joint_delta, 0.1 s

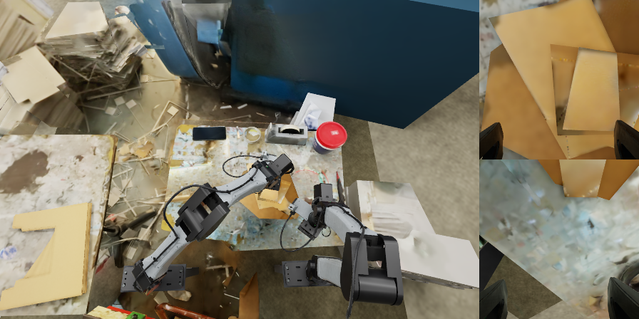R joints -7 84 25 -31 0 -57, 168 -290 112, 0 0 -100, 77 -64 0, 69. L joints -52 143 111 -45 -12 -38, 350 -123 116, 30 -4 -95, -22 -98 -3, 80. Camera 39 -18 1065, 39 -1 -92, -3 -100 0

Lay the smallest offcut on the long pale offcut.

L516410433501507529501
